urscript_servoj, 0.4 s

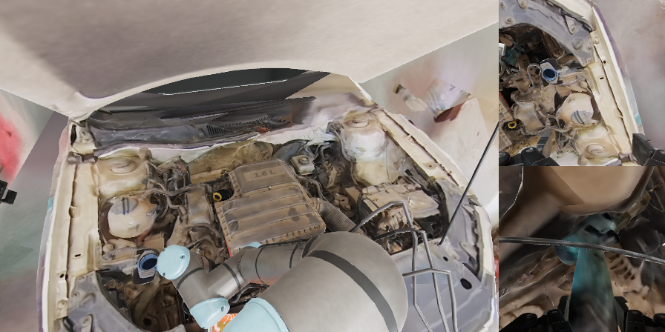R joints 131 -45 97 -150 -116 56, 500 67 -54, 38 -25 -89, 31 94 -13, 53. L joints 71 -127 111 -103 -83 -16, 372 435 434, 48 -3 -88, 2 100 -2, 88. Camera 44 -41 776, 78 2 -62, 2 -100 0
servoj([2.2835, -0.7880, 1.6910, -2.6111, -2.0212, 0.9706]) # right
rq_move(99) # right
servoj([1.2440, -2.2095, 1.9434, -1.7914, -1.4448, -0.2724]) # left
rq_move(0) # left

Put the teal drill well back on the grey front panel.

servoj([2.2836, -0.7908, 1.6934, -2.6101, -2.0176, 0.9693]) # right
rq_move(221) # right
